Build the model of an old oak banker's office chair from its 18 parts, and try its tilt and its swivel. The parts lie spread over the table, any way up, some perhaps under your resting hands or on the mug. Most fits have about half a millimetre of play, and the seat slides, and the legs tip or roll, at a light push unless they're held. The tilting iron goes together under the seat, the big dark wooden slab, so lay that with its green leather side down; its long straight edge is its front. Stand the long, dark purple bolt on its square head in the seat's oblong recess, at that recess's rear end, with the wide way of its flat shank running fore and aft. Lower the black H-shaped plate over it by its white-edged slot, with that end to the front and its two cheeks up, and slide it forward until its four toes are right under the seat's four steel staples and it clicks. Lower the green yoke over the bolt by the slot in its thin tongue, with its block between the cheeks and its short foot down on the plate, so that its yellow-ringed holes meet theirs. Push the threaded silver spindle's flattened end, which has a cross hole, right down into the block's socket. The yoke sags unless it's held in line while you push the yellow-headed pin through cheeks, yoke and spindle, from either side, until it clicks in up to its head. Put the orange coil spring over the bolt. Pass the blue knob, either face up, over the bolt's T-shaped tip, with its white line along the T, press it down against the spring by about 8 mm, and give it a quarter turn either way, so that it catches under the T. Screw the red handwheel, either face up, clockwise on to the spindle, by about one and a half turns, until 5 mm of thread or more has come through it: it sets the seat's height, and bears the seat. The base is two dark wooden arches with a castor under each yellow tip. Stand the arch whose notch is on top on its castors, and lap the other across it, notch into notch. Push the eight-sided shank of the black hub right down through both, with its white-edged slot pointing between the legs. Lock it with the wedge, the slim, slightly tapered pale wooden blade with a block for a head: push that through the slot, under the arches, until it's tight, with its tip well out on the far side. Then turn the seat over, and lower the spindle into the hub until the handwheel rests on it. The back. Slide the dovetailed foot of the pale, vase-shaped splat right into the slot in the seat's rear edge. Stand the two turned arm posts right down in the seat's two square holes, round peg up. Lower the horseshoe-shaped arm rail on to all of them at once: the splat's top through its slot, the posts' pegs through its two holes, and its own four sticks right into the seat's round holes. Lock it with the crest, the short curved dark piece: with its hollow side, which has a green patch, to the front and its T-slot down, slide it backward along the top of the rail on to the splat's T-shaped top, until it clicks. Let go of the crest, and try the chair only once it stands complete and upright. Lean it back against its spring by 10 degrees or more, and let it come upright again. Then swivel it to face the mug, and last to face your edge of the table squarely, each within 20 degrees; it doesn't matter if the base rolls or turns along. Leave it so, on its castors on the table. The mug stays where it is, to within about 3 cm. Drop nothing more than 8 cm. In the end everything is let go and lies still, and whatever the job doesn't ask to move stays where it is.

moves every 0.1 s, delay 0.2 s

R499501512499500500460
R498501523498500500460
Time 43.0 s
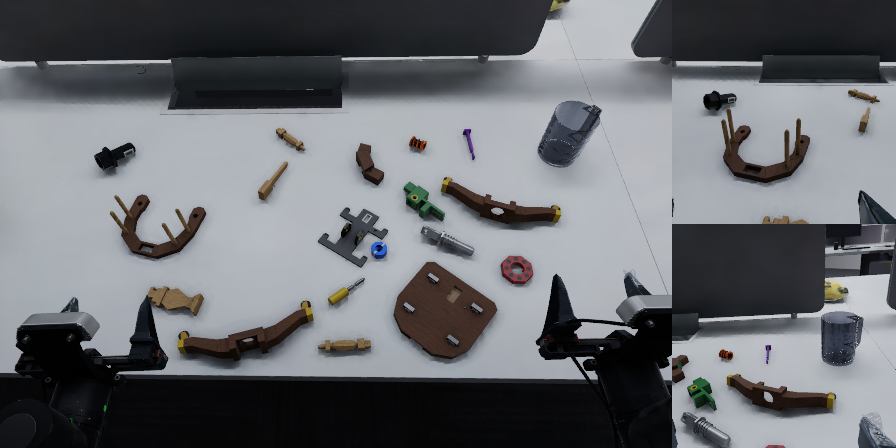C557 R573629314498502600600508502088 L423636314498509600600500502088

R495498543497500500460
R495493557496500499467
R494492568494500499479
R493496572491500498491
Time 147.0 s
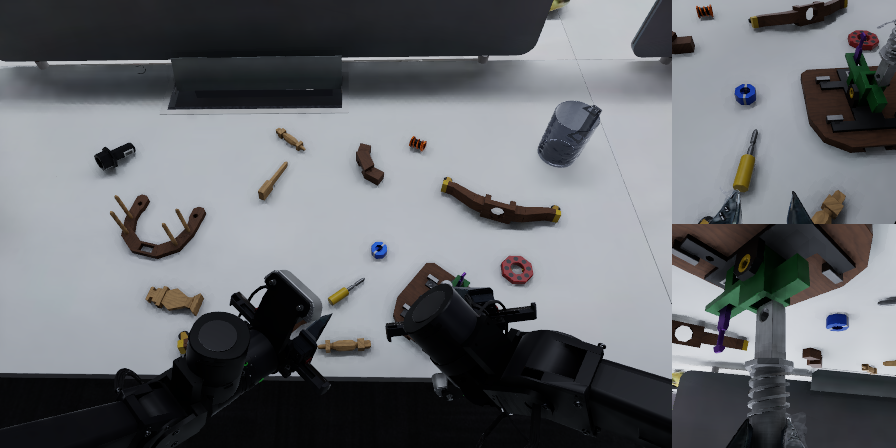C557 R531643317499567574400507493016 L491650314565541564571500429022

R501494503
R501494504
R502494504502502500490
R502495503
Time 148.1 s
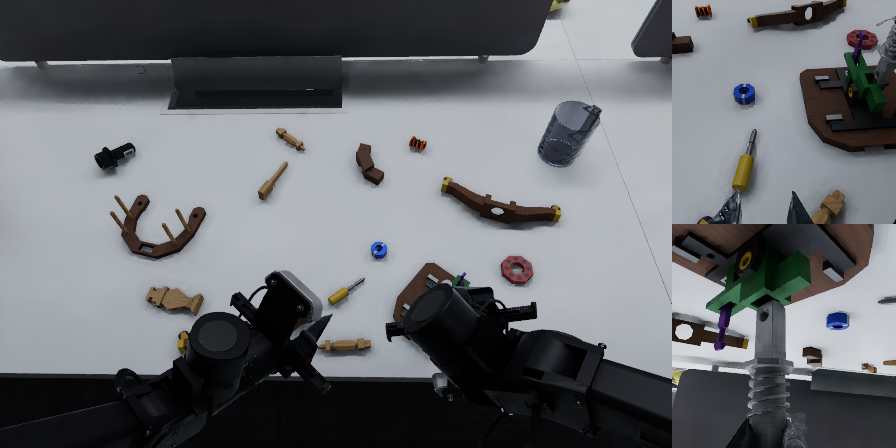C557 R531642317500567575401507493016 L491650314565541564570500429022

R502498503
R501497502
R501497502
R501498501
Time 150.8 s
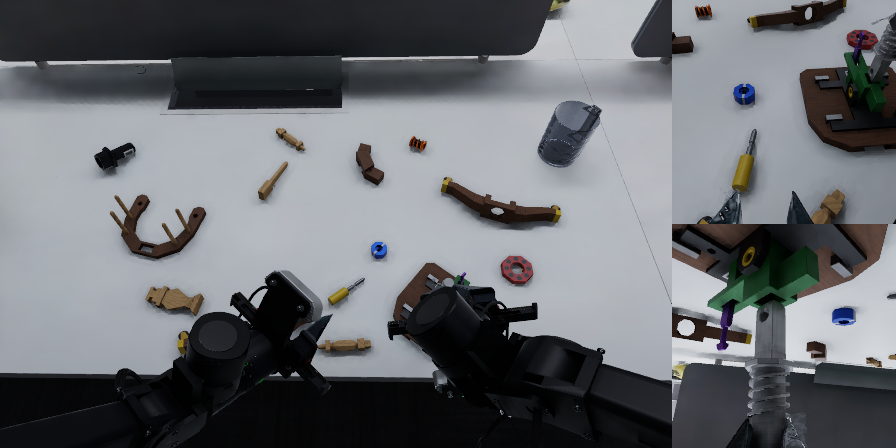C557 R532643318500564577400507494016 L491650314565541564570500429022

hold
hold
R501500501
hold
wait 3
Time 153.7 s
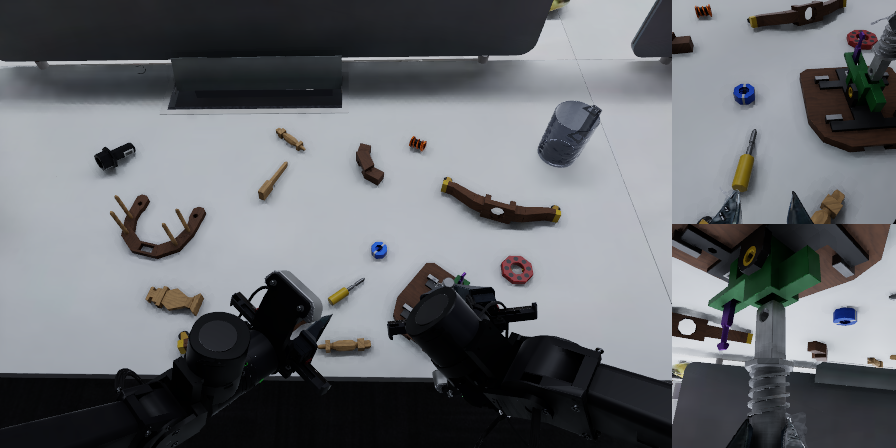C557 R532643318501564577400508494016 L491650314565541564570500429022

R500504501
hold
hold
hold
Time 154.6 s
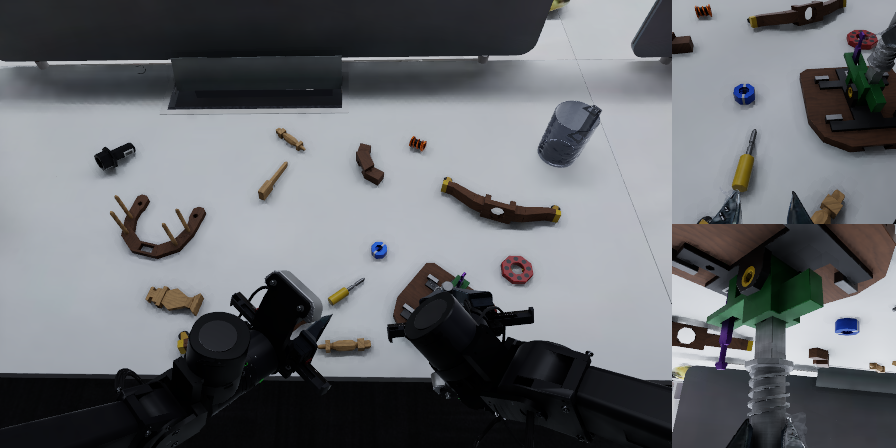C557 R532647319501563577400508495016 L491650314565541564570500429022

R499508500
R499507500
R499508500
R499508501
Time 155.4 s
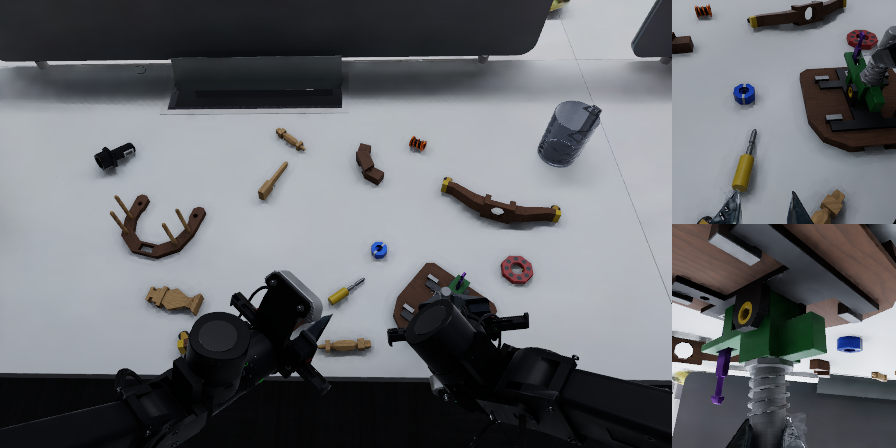C557 R532652319501563578400508495016 L491650314565541564570500429022

hold
hold
hold
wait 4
R499500499
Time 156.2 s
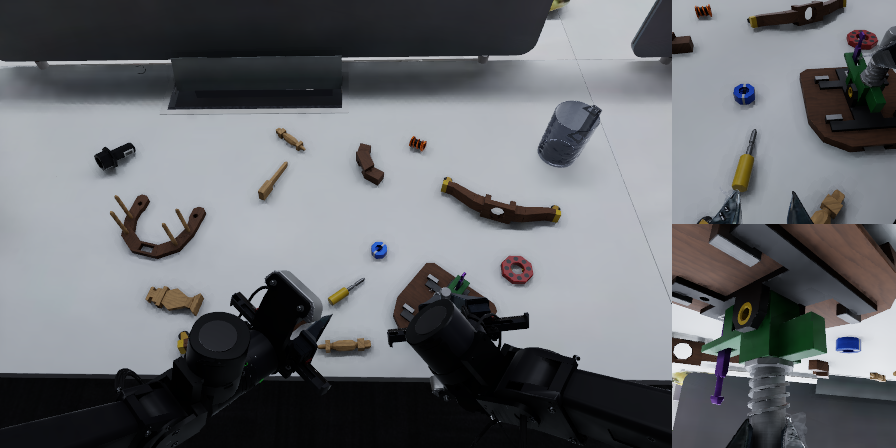C557 R532652319501563577400508495016 L491650314565541564570500429022

R498499498
R498499498
hold
hold
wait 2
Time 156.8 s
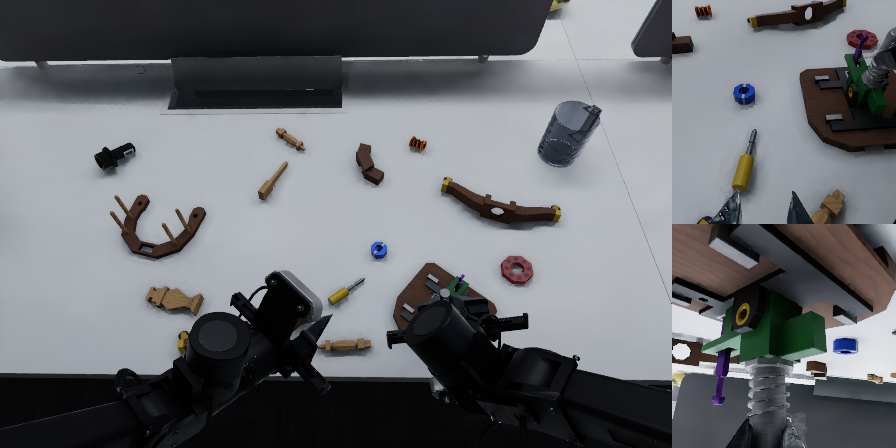C557 R532652319500564577400508494016 L491650314565541564570500429022

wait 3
R502500502
R503500503
R502500503
R501500502
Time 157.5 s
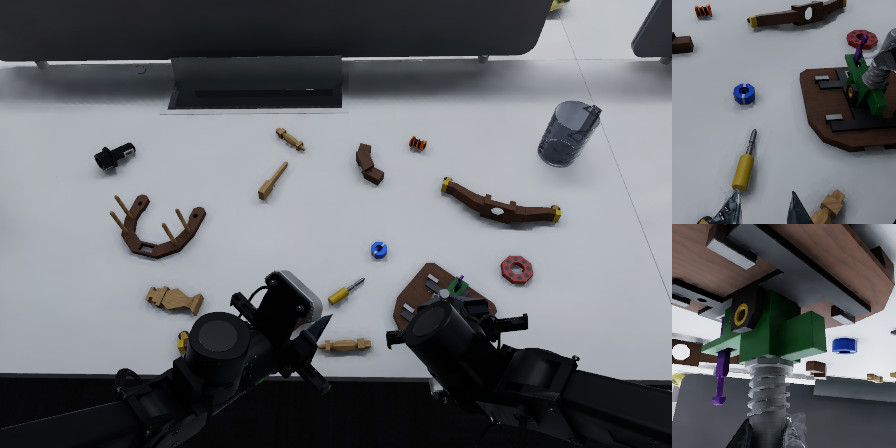C557 R532652319500564577400507494016 L491650314565541564570500429022

hold
hold
hold
hold
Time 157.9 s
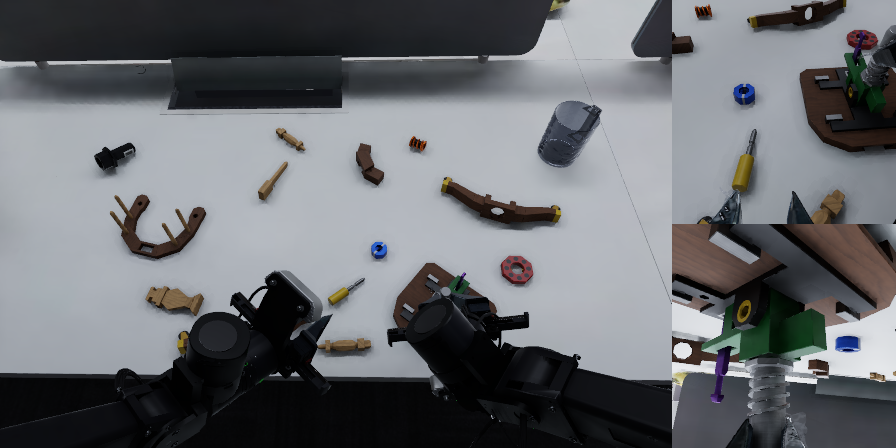C557 R532652319501564577400508495016 L491650314565541564570500429022

hold
hold
R500501499500500500516
R500500499500500500516
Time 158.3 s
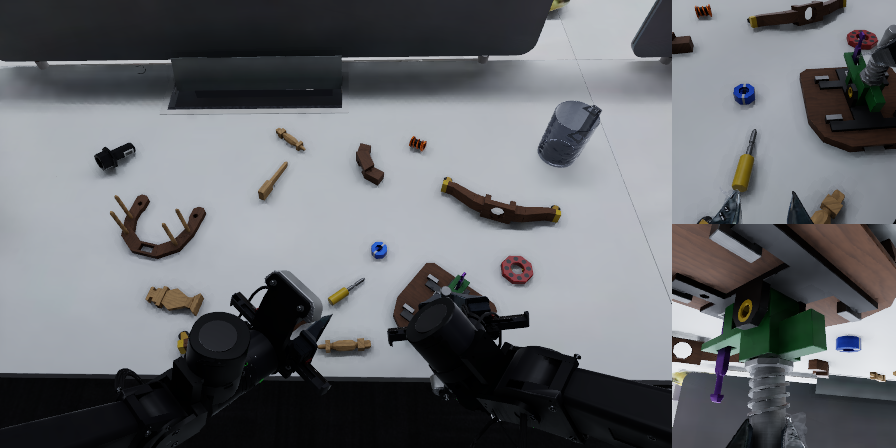C557 R532652319501564577400508495016 L491650314565541564570500429022

R500500500500500500513
hold
hold
hold
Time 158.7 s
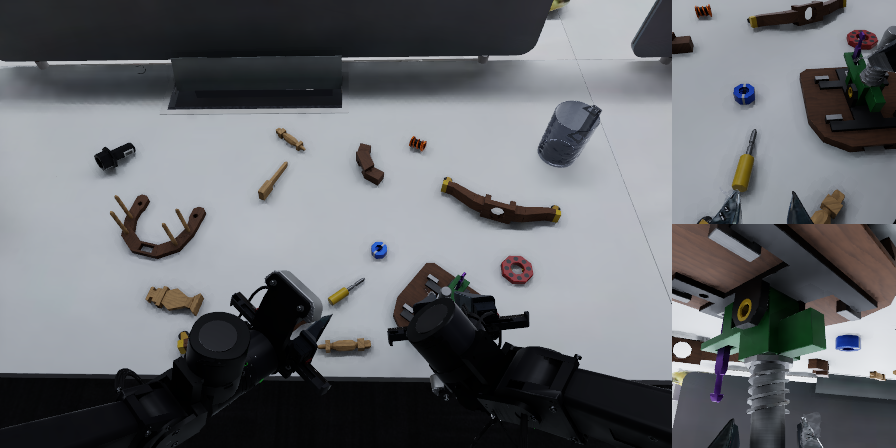C557 R532652319500563577400507495030 L491650314565541564570500429022

hold
R500495491
R500488483
R501485481
R502486484
R503493491 L503503505496500505509
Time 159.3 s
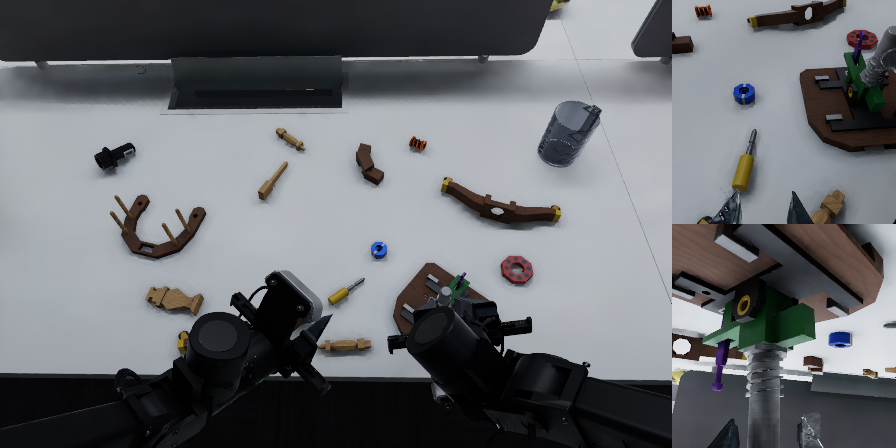C557 R532649316499564577400507493030 L491650314565541564570500429022

R503497496 L505507510493500510509
R503499499 L506511513487501518505
R502499500 L505516513482502525500
R502499500 L504518511477502530500
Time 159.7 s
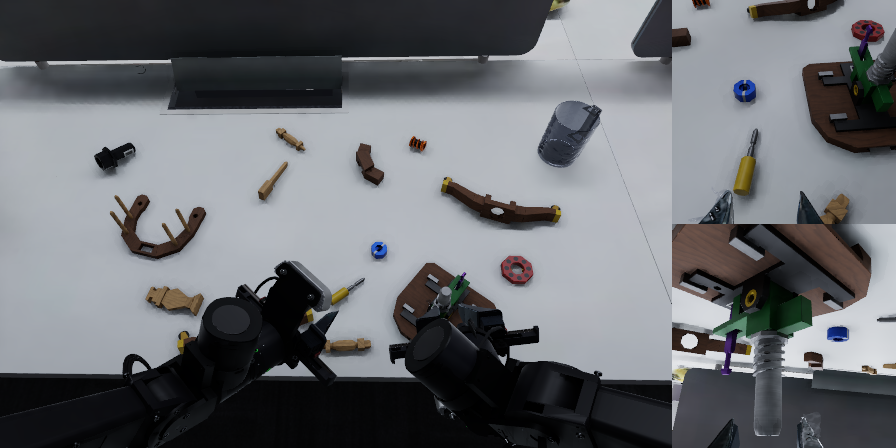C557 R532647312500564577400507494030 L493651316562549561570501429030

R502499500 L501520509475503533500
R502499500 L498520507473503534500
R502499500 L495519506473503534500
R502499500 L494517504474503532500
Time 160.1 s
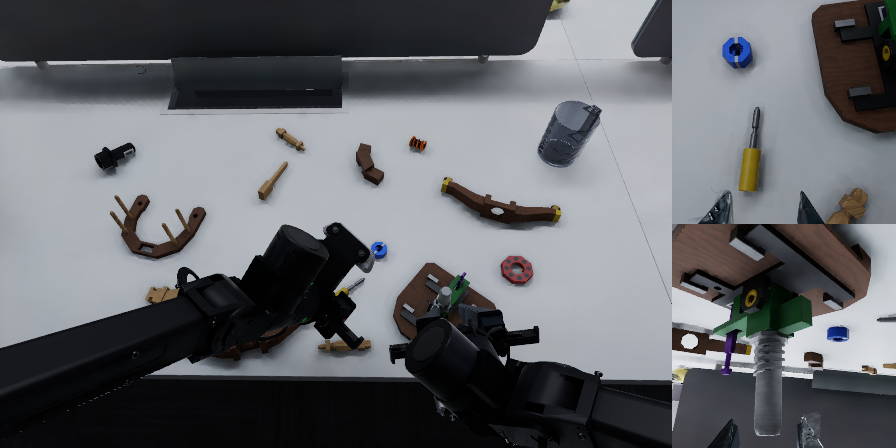C557 R532647312500564577400507494030 L497655323541581542567504426030

L493514503475503530500
L493511502478503525500
L492509502481503522500
L492507501486502516500
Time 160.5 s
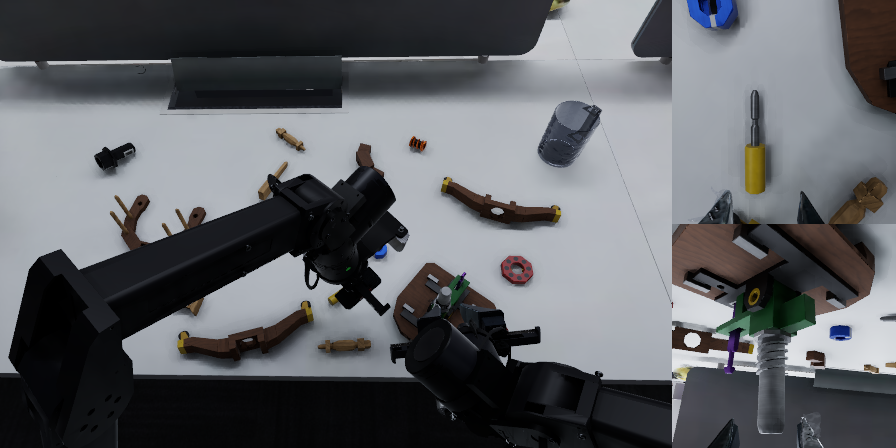C557 R532647312501563577400508494030 L499661327511599512563502422030

L493505501489502513500
L493501499494501508500
L493499497497501505500
L493497496498500503500
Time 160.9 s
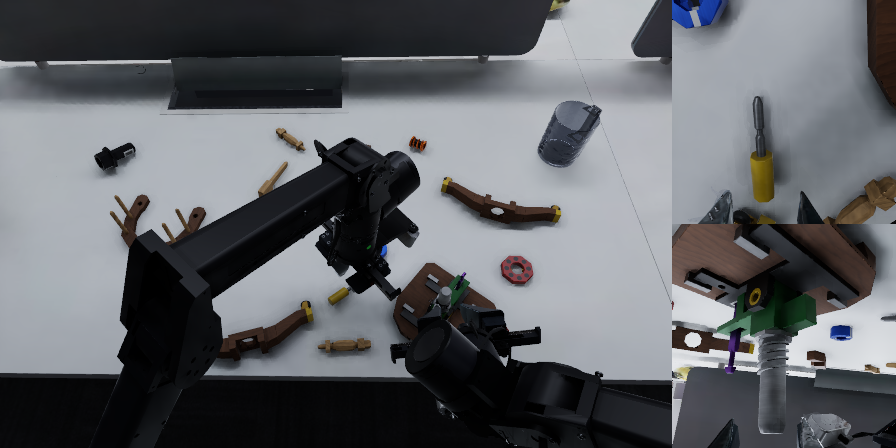C557 R532647312501563577400508495030 L500664330495600496561500420030

L494497498
L494498498
L494498498
L495498498
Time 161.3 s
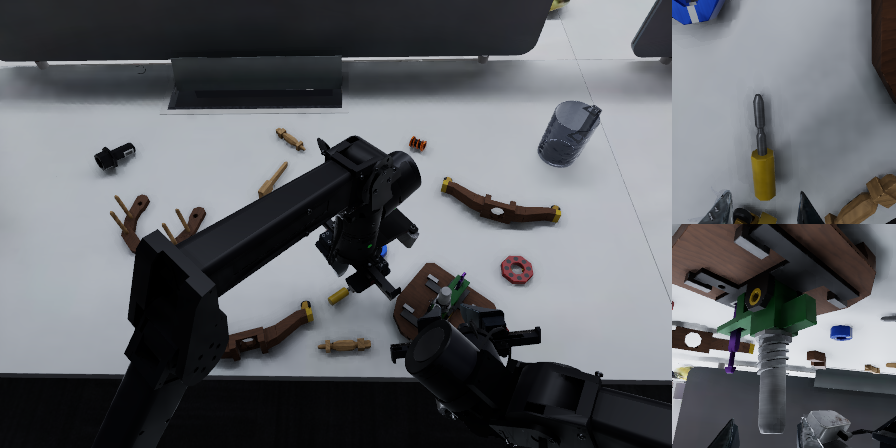C557 R532647312501563577400508495030 L499664330494600495560500420030

L495498497
L496499498
L496499498
L496499498
L496499499
L497499499
L497499499
L497499498
L497499498
L496499499
L496499499
L496507499499499502500
L495513499499498503500
L495513500499498502500
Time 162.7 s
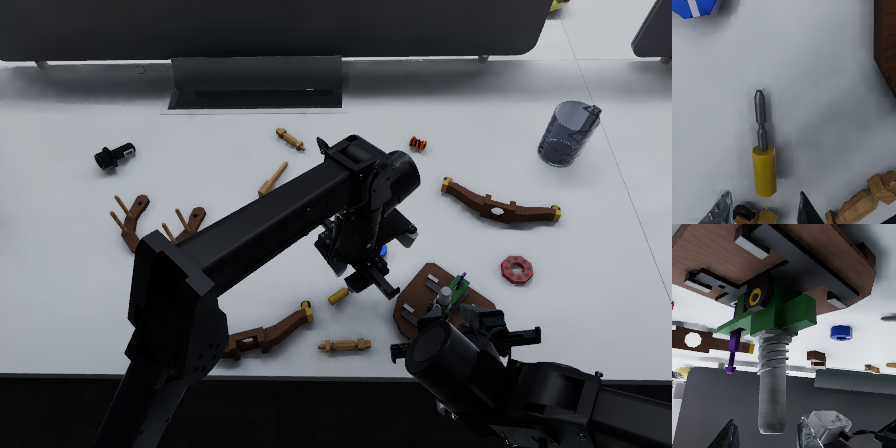C557 R532647312501563577400508495030 L498664329493600494560500420030

L496512500
L496510500
L497508499
L498504499
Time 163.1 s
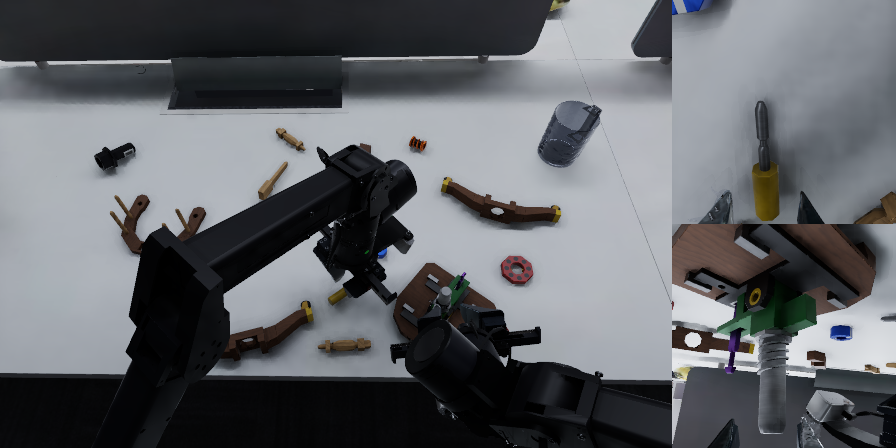C557 R532647312501563577400508495030 L497669329492599493561500421030

L497503499
L497505499
L497505499
L497503500
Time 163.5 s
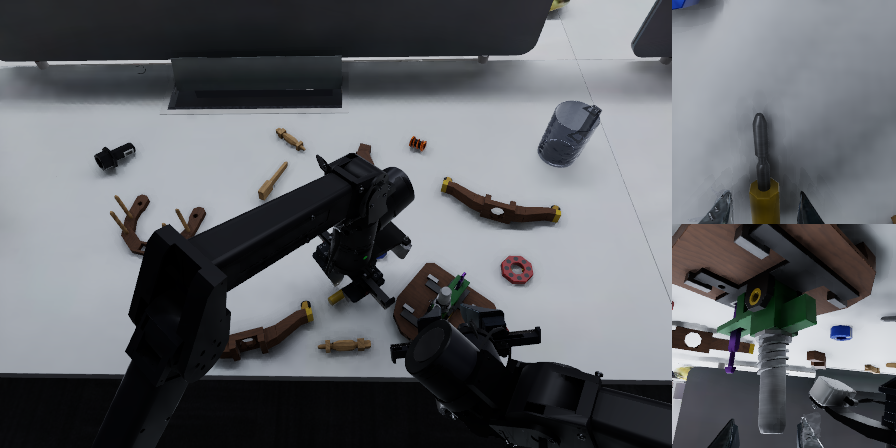C557 R532647312501563577400508495030 L497672329492599493561500421030

L497500499
L498497500
L498497499
L498497499
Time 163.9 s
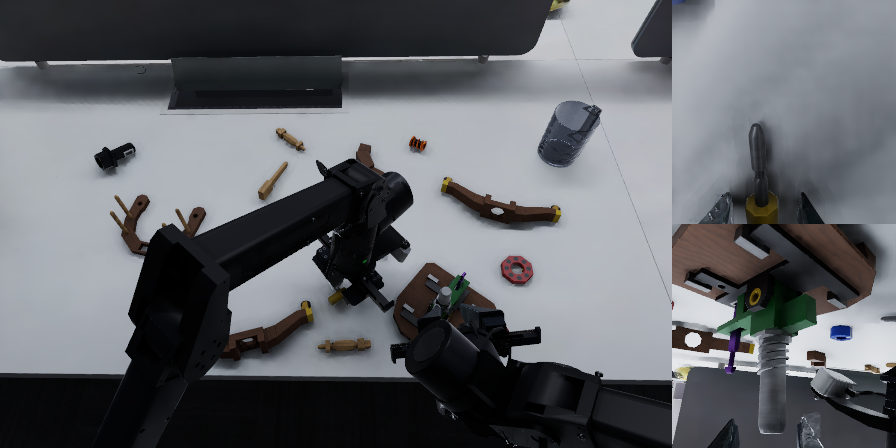C557 R532647312501563577400508495030 L497674329492599493561500421030

L498497500
L497497500
L498497500
L498497499
L498497499
L498497500
L497497500
L498497500
L498497499
L497496499
L496495499
L496495499
L497495499
L497495499500499501469
L497496499500499501469
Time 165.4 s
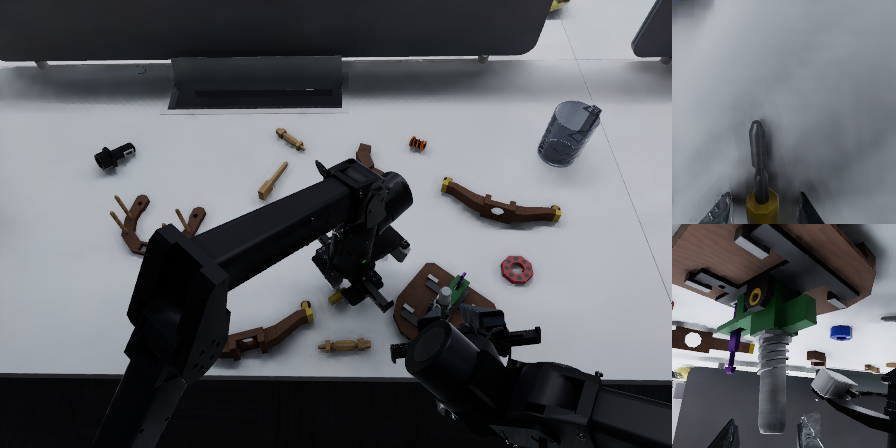C557 R532647312501563577400508495030 L497674329492599493561500421030

L497496499500499501482
L497495499500499501487
L497496499500499501487
L497496499500500501487
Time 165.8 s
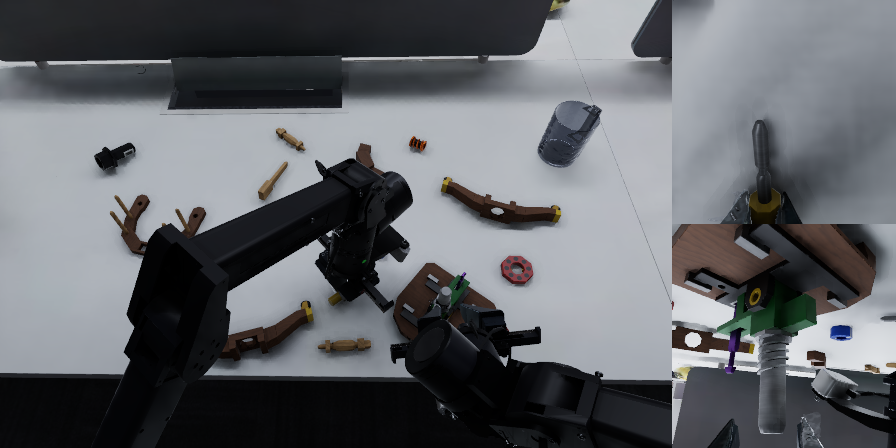C557 R532647312501563577400508495030 L497674329492599493561500421013

L497496499
L497496499
L497496499
L497496499
L497495499
L497496499
L497496499
L497496499
L497496499
L497496499
L497496499
L497496499
L498496499
L499497500
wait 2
L499491500
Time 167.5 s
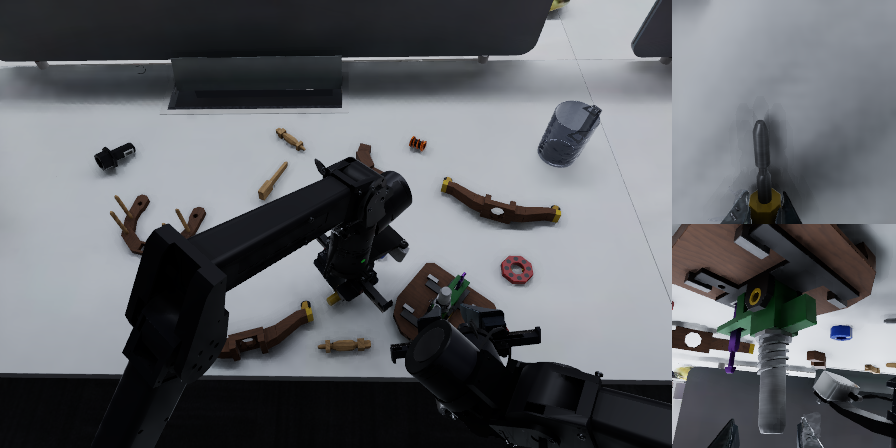C557 R532647312501563577400508495030 L496673329491599493562500421013

L499482500
L500475501500489498490
L500473503499479495490
R495490504500500502500 L501477507497464491490
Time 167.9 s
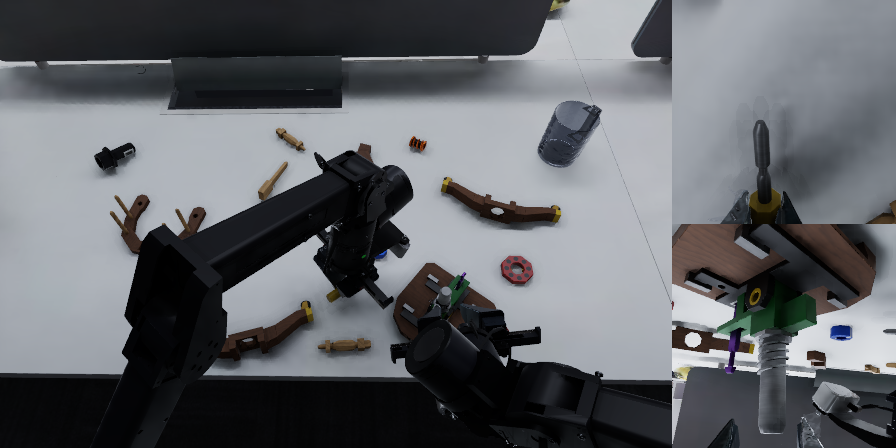C557 R532647312501563577400508495030 L496669329491599493563500422013

R491481508499501504500 L502482510494454488490
R483465515497503512500 L504487514491448487490
R479456518495504519500 L506489516490446486490
R473449525494504531500 L508491517488446486490
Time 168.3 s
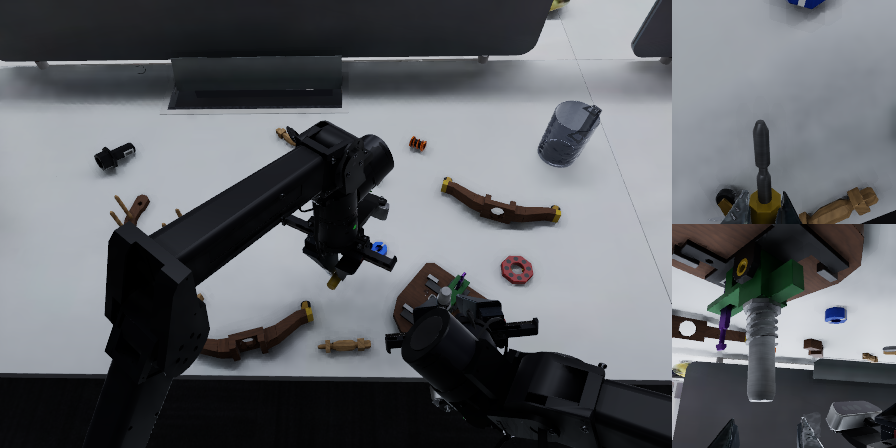C557 R530641315499563578400503496030 L496661332505599489590491457013

R470449528493505539500 L508493518486446486490
R468464534495503544500 L508495520482447486490
R467478538497501546500 L509495521480448486490
R469507544499499536500 L509495523477449485490
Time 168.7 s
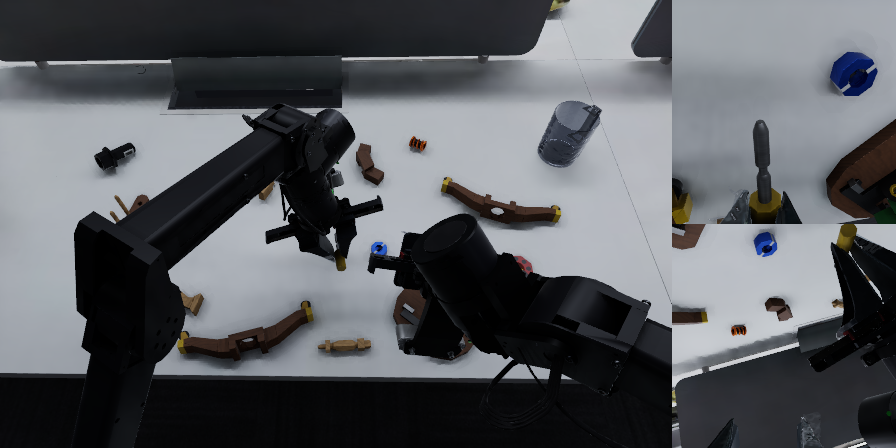C557 R521621325479564574407465504030 L497659339528595487594475524013

R470526547502498527500 L508496524475450485490
R476541543502498515500 L509494524474455485490
R481541538502498509500 L508495525474459485490
R486533530503498505500 L509496523476467487490
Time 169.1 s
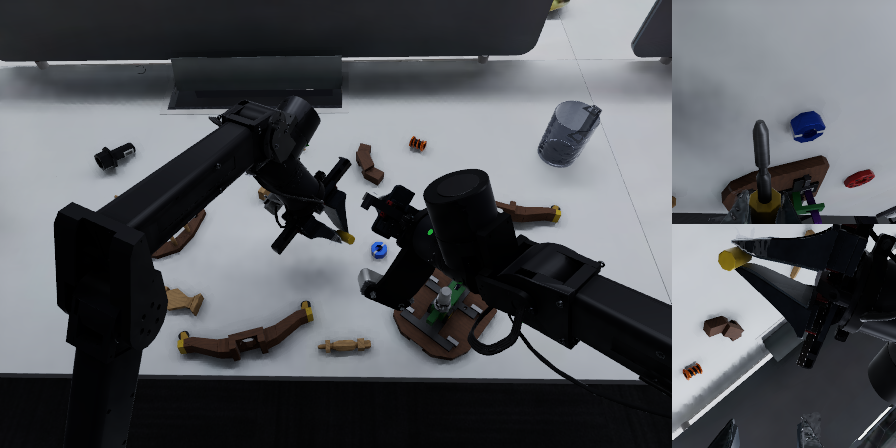C557 R511628341459555573426433509030 L498657348551585489555477580013

R490528523503498504500 L508497521479473488490
R492519516503498503500 L507496517484482491490
R493515513502498502500 L506494514488487492490
R495506507 L505496507493493495490
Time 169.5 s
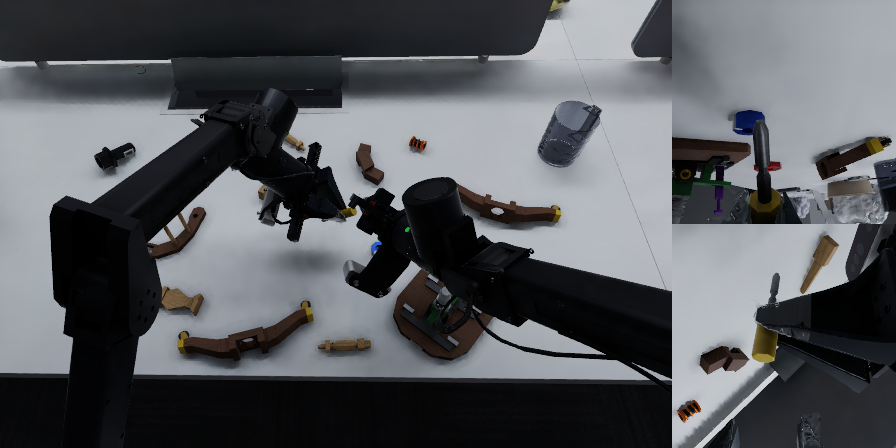C557 R507643351457553573429430508030 L499656357565575493516495599013

R496500503 L504498502496498497490
R496495502502498502500 L504499501
R496495501501498502500 L503500499
R497496501 L503501498
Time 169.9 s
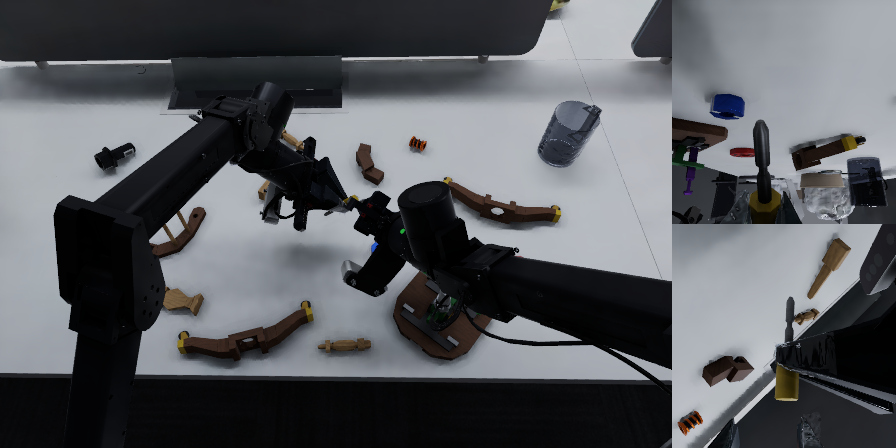C557 R507647353456552573429430508030 L500655360569573494507501600013

R497497501 L503500498
R497497501 L503500499
R497497500 L503500499
R497498500 L503501499
R497499500 L503501499
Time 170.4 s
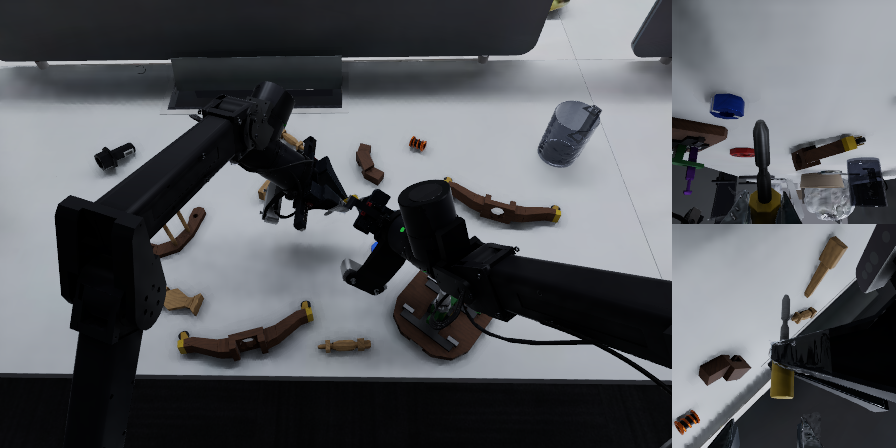C557 R506646354456552573429430507030 L500655360568573494507502600013

R497498500 L503500499
R497498500 L503500499
R498498500 L503500499
R497498500 L503500499
R497499500 L503500499
R497498500 L503500499
R493501506501499503500 L503500499
R490504511502499505500 L503500499
R490503511502499505500 L503500499
R491500509502499504500 L503500499
R492498509502499503500 L502500499
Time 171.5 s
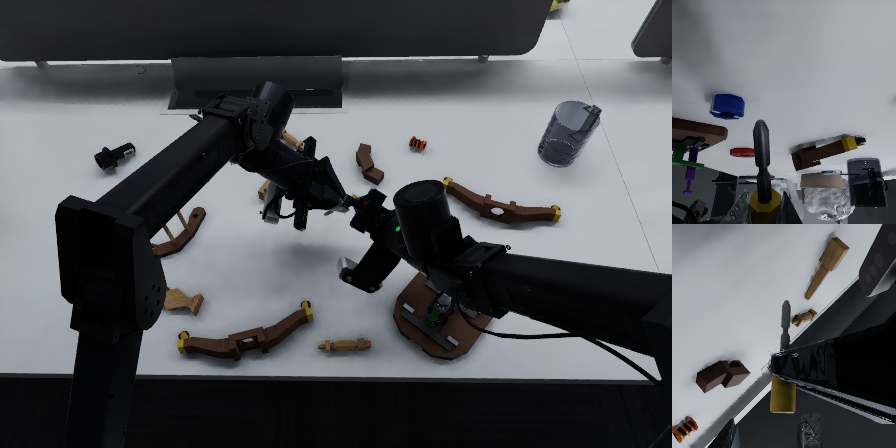C557 R505648356456551573430429507030 L500655360569572494507502600014

R493500508501499503500
R494500506
R494499506
R493499506
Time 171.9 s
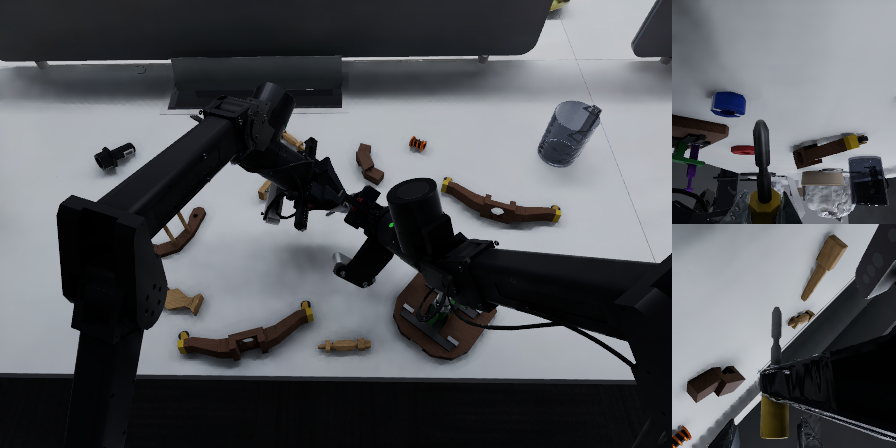C557 R503650358455550574431428507030 L501655359569572493508503600014

R493500507
R494500506
R496498504
R497497502
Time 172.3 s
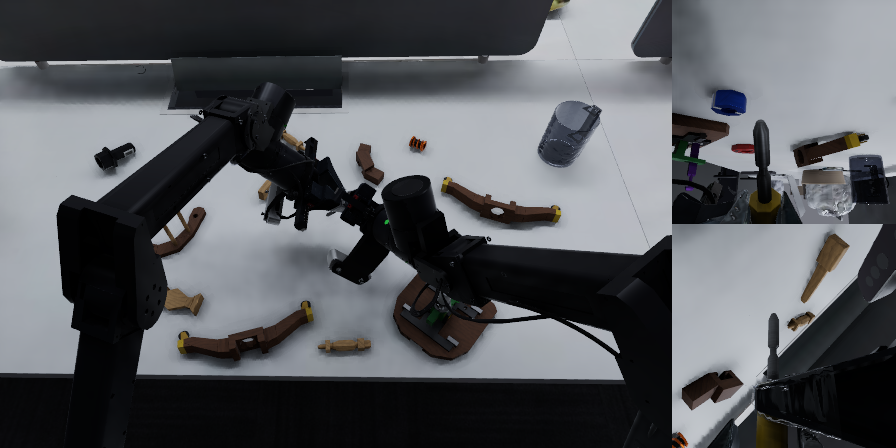C557 R502651360455550574431428507030 L501654359570571493508503600014

R497497501
R497497501
R497497501
R497497501
R497497500
R497497501
R497497501
R497497500
R497498500
R497497501
R497497501
R496497501
R495497501
R496498501
R497498501
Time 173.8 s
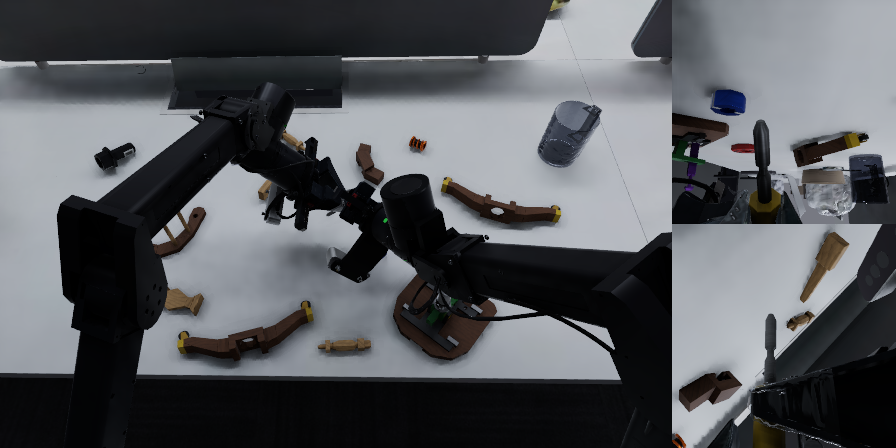C557 R501651361455550574432427507030 L501654359570571493508503600014

R497498501501499502470
R497497501501499502470
R498497501501499502483
R498498500501499501488
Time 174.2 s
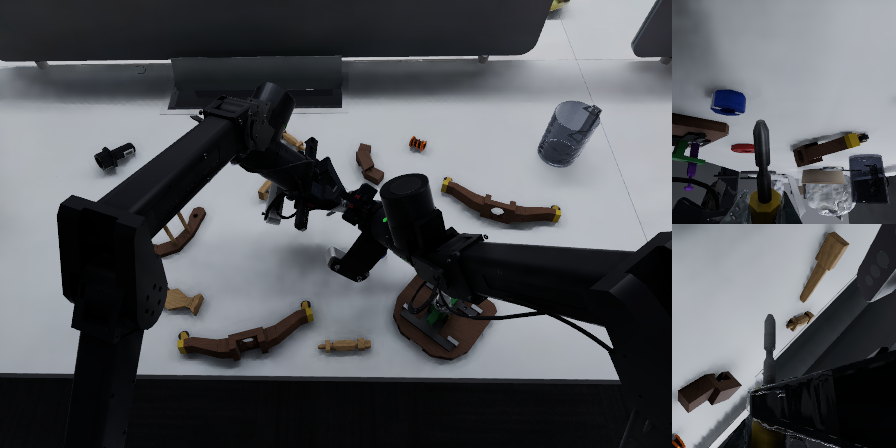C557 R501651361455549574432427507016 L501655359570571493508503600014

R498498500501499501488
R498497501501499502488
R497497500
R498498500
R498497501
R498497501
R498497500
R498498501
R498498501
R498497500
R497497500
R498497501
R498498501
R498498500
R498497500
R498497501 L500500500500500500518
R498498501 L500500500500500500518
R498497500 L500500500500499500515
R497497500
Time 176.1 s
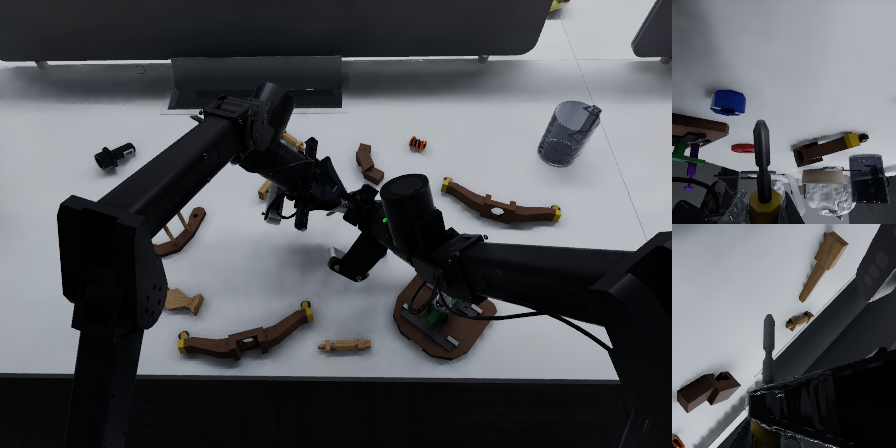C557 R501651361455549574432427507014 L501654359570571493508503600022

R498498501
R498498501 L500497501
R498498500 L500497500
R498497500 L494492501
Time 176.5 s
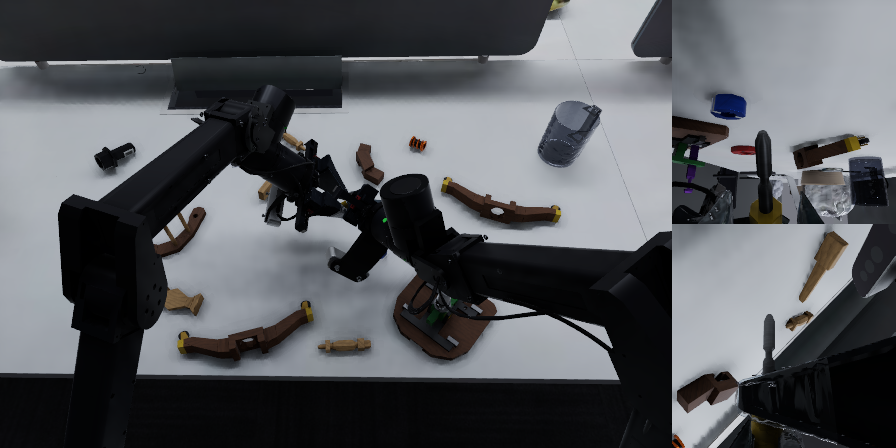C557 R501651361455549574432427507014 L501655359570571493507503600030

R498497501 L488487501
R498497501 L483481502500500500469
R498497500 L482478502501501500469
R504489500500499502490 L492480496501501500482
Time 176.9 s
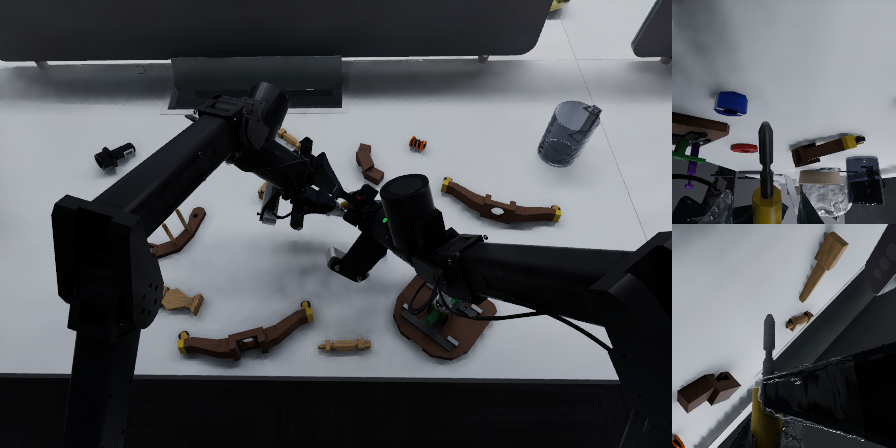C557 R501651361455549574432427507014 L498653360570571493506504600024

R511481500499500503490 L501483491
R522465498497501505490 L520490480504507500500
R530455497495502507490 L533497470508512500500
R537447496492504509490 L545505462517523501500
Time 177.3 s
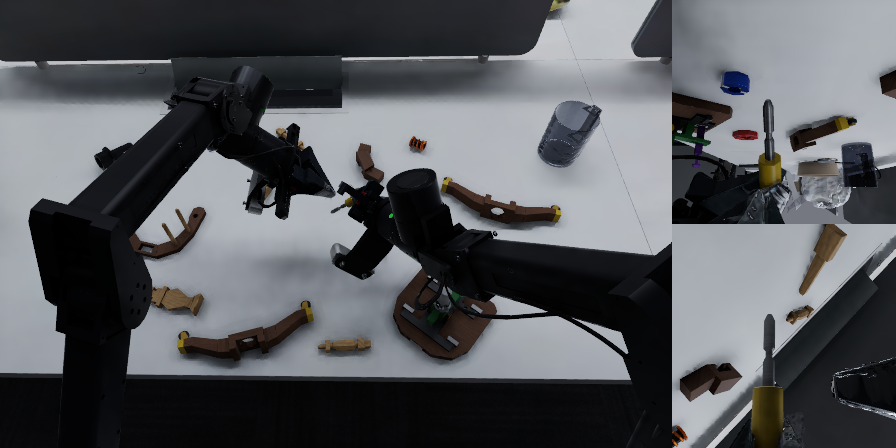C557 R504647361455550574432427508014 L496646359570571494507502600000

R540446494489505511490 L549508461526531500500
R542448490484508515490 L549512461531536499500
R543451487481510518490 L548514461533539498500
R545457480476515523490 L544516465532538497500
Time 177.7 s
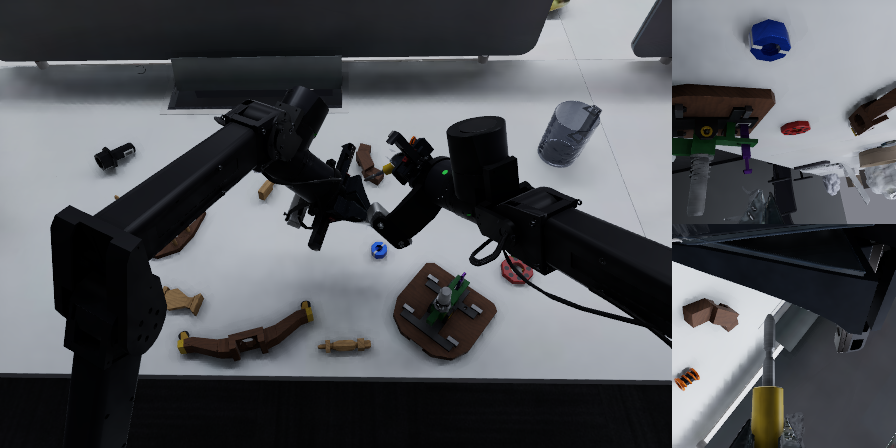C557 R520627362456552573442422521013 L513648344567573487537483591000

R542455476474518529490 L541519465530536498500
R536471468471522534490 L533522471524530498500
R535495462466526534490 L525521481520524498500
R525521455465527534490 L515518490514516499500
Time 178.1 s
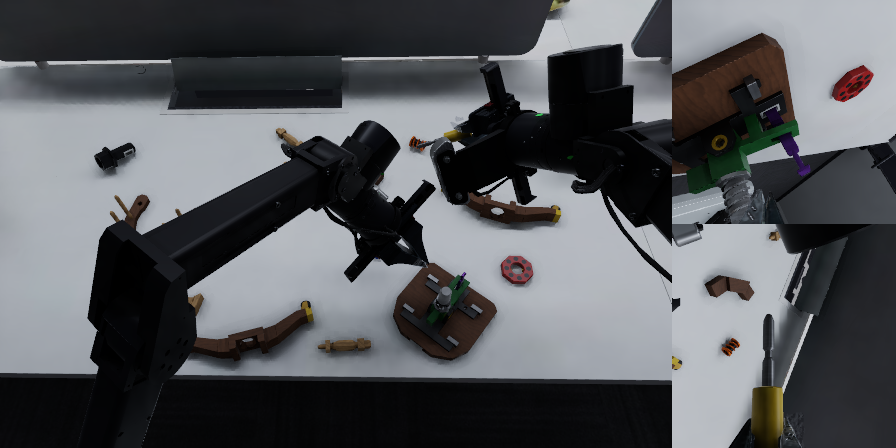C557 R539610357457561567472421554014 L530653330563575482570454554000

R518532452467528534490 L510515494511510499500
R509545452472526531490 L505509498507505500500
R504550455476524528490 L503505500504503500500
R499552459482519523490 L501502503
